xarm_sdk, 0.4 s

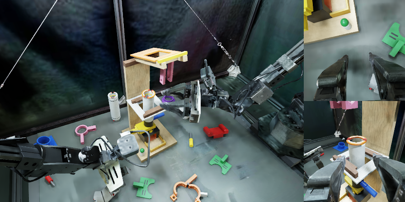R 195 -51 205, 53 85 1, 85 -53 -1, 46. L 129 112 39, 21 -58 -79, -97 -3 -23, 37. Camera -225 189 633, 67 -32 -67, -42 -91 1
right.set_servo_cartesian([195.4, -50.9, 204.7, -39.5, -89.3, -82.8])
right.set_gripper_position(567)
left.set_servo_cartesian([129.3, 112.2, 39.0, -163.5, -34.7, -97.7])
left.set_gripper_position(452)

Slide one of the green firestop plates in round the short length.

right.set_gripper_position(581)
left.set_servo_cartesian([112.3, 109.1, 42.3, -170.8, -34.9, -107.0])
left.set_gripper_position(443)
